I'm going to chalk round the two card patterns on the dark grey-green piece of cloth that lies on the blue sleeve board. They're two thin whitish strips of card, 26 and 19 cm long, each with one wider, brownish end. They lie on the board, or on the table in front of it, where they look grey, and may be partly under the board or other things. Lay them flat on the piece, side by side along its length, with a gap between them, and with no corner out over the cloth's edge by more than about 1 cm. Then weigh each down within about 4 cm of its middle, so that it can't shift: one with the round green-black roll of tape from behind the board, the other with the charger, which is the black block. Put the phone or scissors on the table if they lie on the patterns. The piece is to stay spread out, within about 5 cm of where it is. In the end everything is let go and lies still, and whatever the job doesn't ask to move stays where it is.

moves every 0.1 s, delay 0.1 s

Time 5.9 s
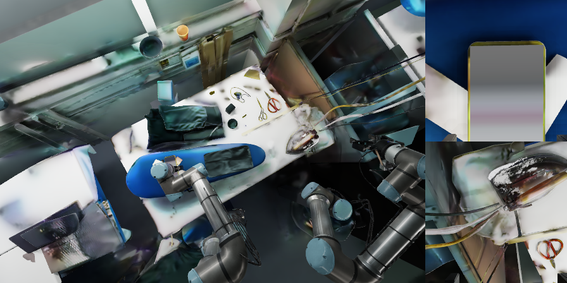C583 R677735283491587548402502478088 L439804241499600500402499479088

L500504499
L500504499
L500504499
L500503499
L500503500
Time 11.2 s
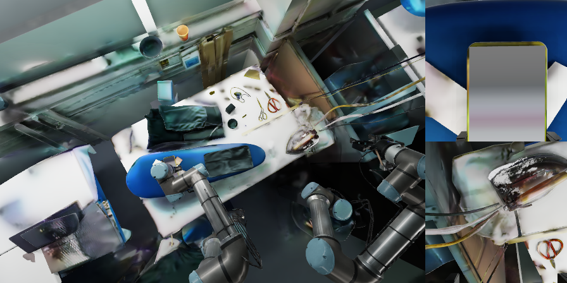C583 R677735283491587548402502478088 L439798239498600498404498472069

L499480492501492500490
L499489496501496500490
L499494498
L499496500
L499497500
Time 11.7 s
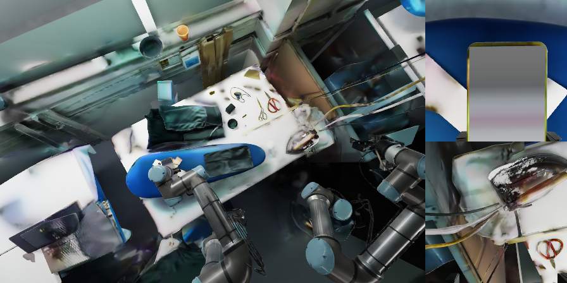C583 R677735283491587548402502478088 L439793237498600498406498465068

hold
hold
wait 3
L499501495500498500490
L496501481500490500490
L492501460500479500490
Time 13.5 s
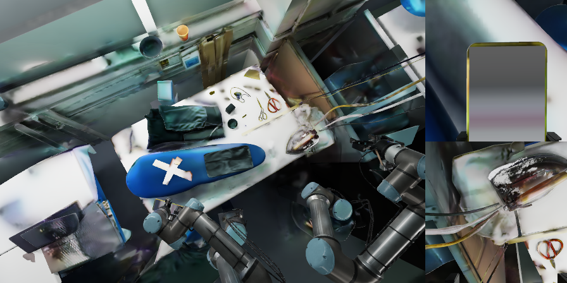C583 R677735283491587548402502478088 L438796183500600500483500401068

L507505475500485500490
L504503487500492500490
L503502494500496500490
L502502497
L501502498
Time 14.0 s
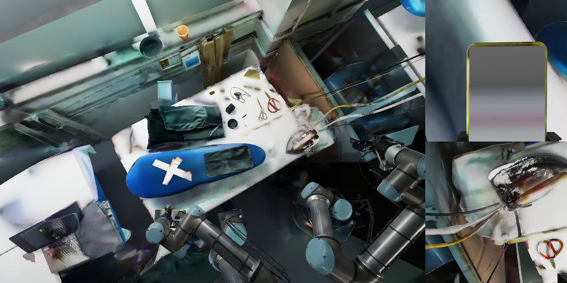C583 R677735283491587548402502478088 L440796177500600500496500400068

hold
hold
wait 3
L498506502
L495522504
L492546506
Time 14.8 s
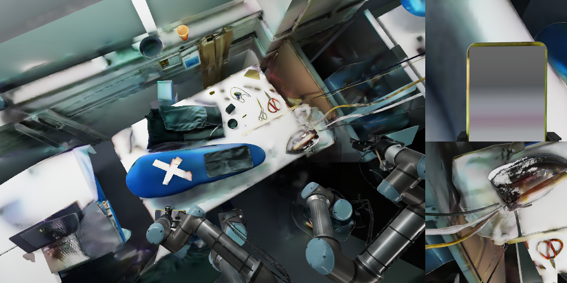C583 R677735283491587548402502478088 L440798176500600500496500400068

L490571507
L493592505
L498602502
L504602498
L509591494
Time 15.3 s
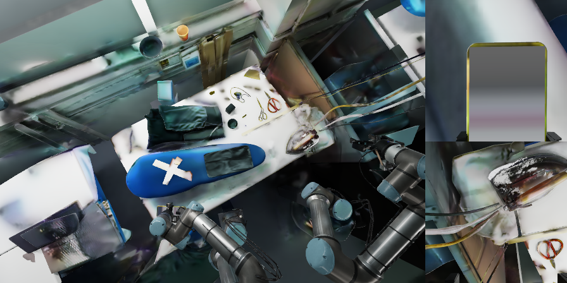C583 R677735283491587548402502478088 L438822178500600500496500400068

L511571493
L509547495
L506527496
L504514498
L502506499
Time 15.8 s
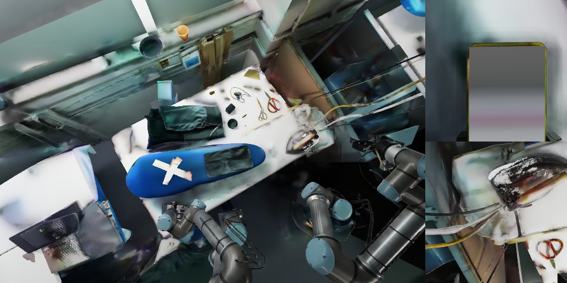C583 R677735283491587548402502478088 L440838176500600500496500400068

L501503500
hold
hold
hold
L500500500500500500516
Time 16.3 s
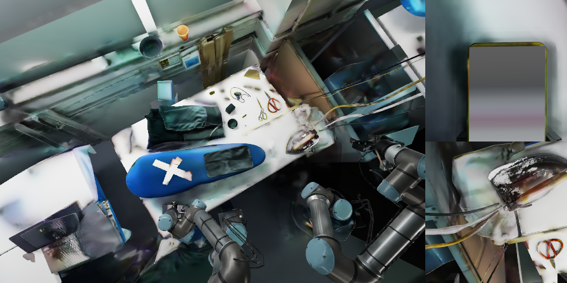C583 R677735283491587548402502478088 L440839176500600500496500400068

L500500500500500500516
L500500500500500500516
L500500500500500500516
L500480500500500500508
L500460500
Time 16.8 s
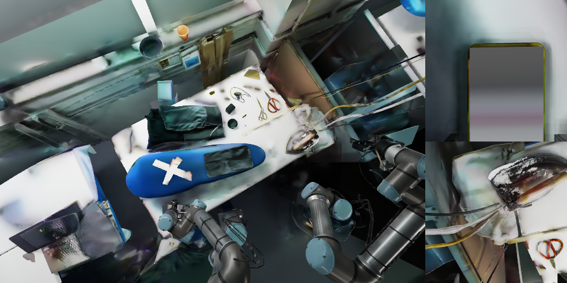C583 R677735283491587548402502478088 L440839176500600500496500400084

L499440500
L499427501
L499420500
L500417500
L500418508500508500465
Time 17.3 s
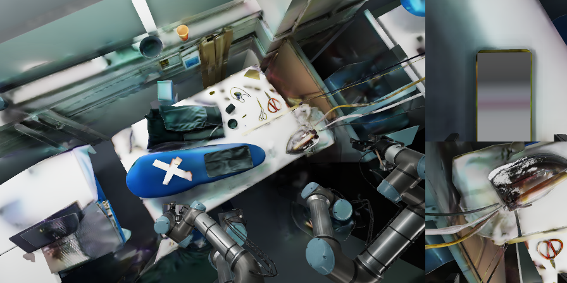C583 R677735283491587548402502478088 L440820176500600500496500400084

L500420515500516500465
L500422523500523500465
L500424528500528500490
L500442522500523500480
L501460516500516500495
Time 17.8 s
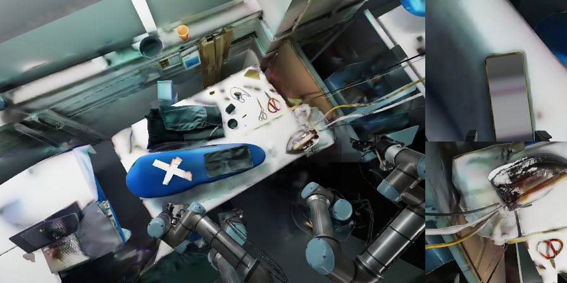C583 R677735283491587548402502478088 L440798182500600500477500403049

L501477509500509500500
L500488504500505500500
L500493502
L500496501
L500497501
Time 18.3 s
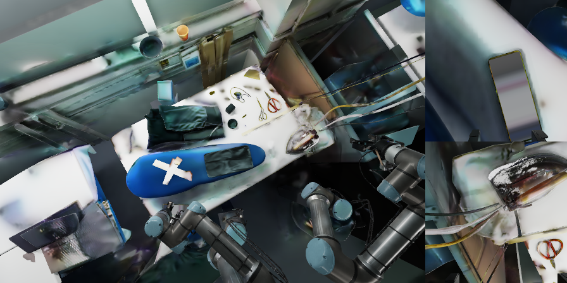C583 R677735283491587548402502478088 L440792184500600500469500405050

hold
hold
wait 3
L499501500500499500500
L499500502500497500500
L498499505500494500500
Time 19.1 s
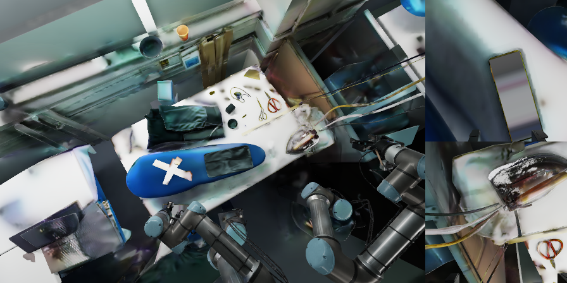C583 R677735283491587548402502478088 L440791184500600500469500405050

L496497509500490500500
L494494514500486500500
L493492519500482500500
L492490522500479500500
L492488526500475500500
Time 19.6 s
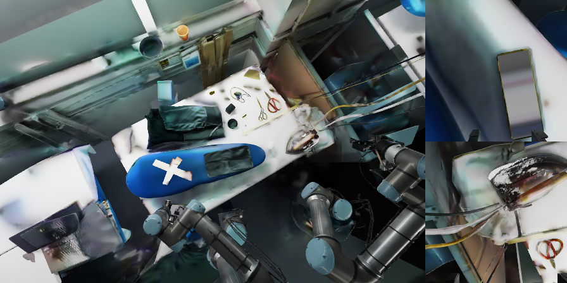C583 R677735283491587548402502478088 L439790188500600500482500402050

L491487530500472500500
L491486533500469500500
L491485535500467500500
L491485537500466500500
L491484539500464500500
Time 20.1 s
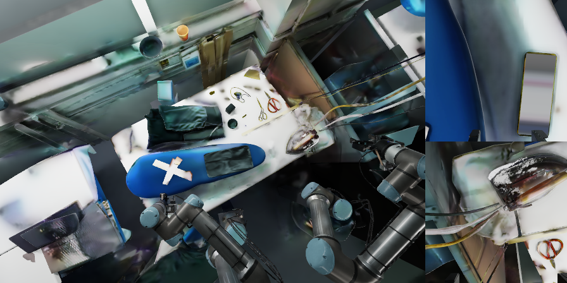C583 R677735283491587548402502478088 L436786197500600500513500401050

L491484541500463500500
L492484542500462500500
L493485542500462500500
L494485542500463500500
L495486541500463499500
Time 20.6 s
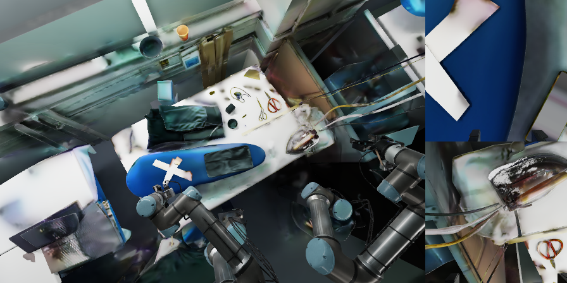C583 R677735283491587548402502478088 L433781210500600500550500413050

L496486540500465499500
L496487539500466499500
L498488537500468500500
L498489535500470500500
L499491532499473500500
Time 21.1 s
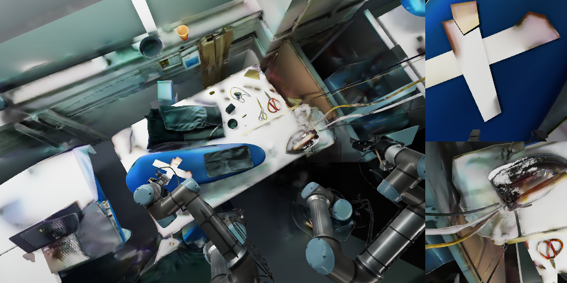C583 R677735283491587548402502478088 L432777221500600500577500437050

L499492528499476500500
L500493523499480500500
L500495519500484500500
L500496513500489500500
L500498508500493500500
